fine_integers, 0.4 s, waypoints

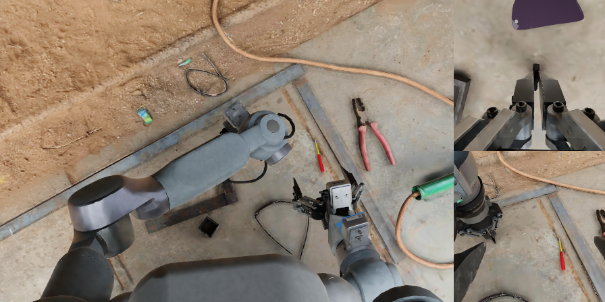R 294 -209 207, 79 13 -60, 14 -99 -3, 101. L 398 -73 10, 11 8 -99, 58 -81 0, 5. Camera 91 -1 1436, 21 -2 -98, -9 -100 0
29428,-20934,20650,-27300,-1691,-13630,10140,39767,-7319,1027,-29439,-9471,-2073,505

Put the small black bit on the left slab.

29428,-20934,20650,-27300,-1691,-13630,10140,39809,-7471,6210,-29474,-9467,-2068,0
